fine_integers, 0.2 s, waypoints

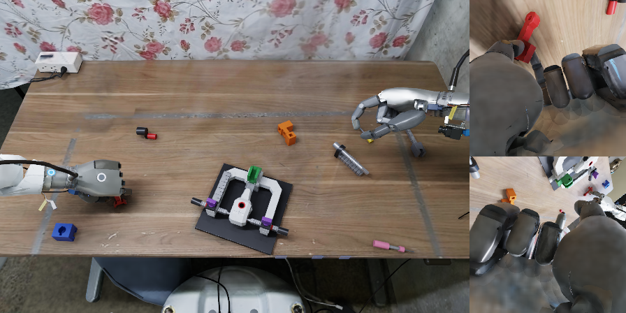R 492 -284 263, -32 66 -68, -95 -22 23, 20, tips -49 -139 237, -47 -166 236, -18 -133 140, 0 -134 138, 15 -145 126. L 458 317 29, 36 6 -93, 41 -91 10, 8, tips -56 154 214, -58 172 215, -27 150 121, -12 153 121, 8 162 108. Camera 32 1 866, 55 -1 -84, -1 -100 0
49165,-28396,26271,-19688,17267,10587,1987,-4911,-13862,23737,-4738,-16610,23639,-1813,-13342,13952,35,-13378,13767,1497,-14456,12583,45837,31732,2891,29929,6706,5793,825,-5638,15444,21424,-5751,17178,21497,-2740,14973,12090,-1172,15278,12084,766,16232,10822

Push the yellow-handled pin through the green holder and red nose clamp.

49165,-28396,26269,-19696,17285,10567,2217,-4874,-13942,23710,-4736,-16604,23637,-1815,-13345,13947,34,-13378,13766,1494,-14465,12576,45734,31801,3169,29944,6702,5772,0,-5637,15444,21424,-5751,17178,21497,-2743,14977,12082,-1169,15273,12092,766,16232,10822
